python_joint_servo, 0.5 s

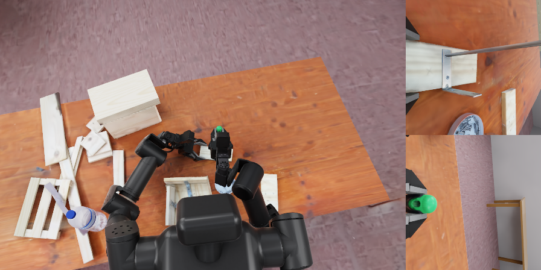R joints -4 -4 23 -144 -40 68 -61, 442 -76 226, 92 -3 -38, -4 -100 -2, 25. L joints -33 22 -42 -75 1 7 -72, 440 -9 18, -15 -81 -57, -98 19 0, 64. Camera -10 0 1226, 41 -1 -91, -7 -100 -2
right.servo_j([-0.070, -0.065, 0.408, -2.518, -0.707, 1.180, -1.062])
right.gripper.move(0.025)
left.servo_j([-0.583, 0.384, -0.725, -1.301, 0.018, 0.125, -1.254])
left.gripper.move(0.064)

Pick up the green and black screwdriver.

right.servo_j([-0.102, -0.107, 0.448, -2.489, -0.799, 1.115, -1.168])
right.gripper.move(0.000)
left.gripper.move(0.024)
